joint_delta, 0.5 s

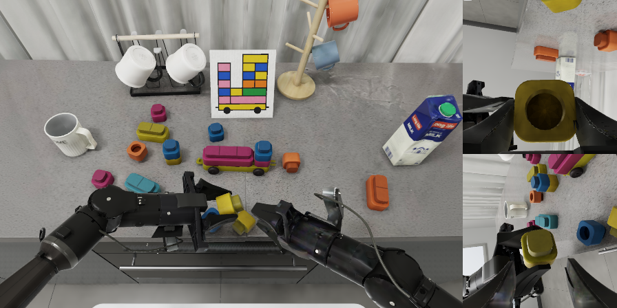R joints 44 51 -42 14 21 70, 195 -64 188, 57 72 -41, -17 -38 -91, 47. L joints -29 73 -50 -75 49 -91, 226 7 162, 18 -90 -40, 97 24 -10, 41. Camera -3 5 697, 55 -1 -84, 0 -100 1

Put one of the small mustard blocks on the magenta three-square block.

R500500500500500500499 L496501537427520467459
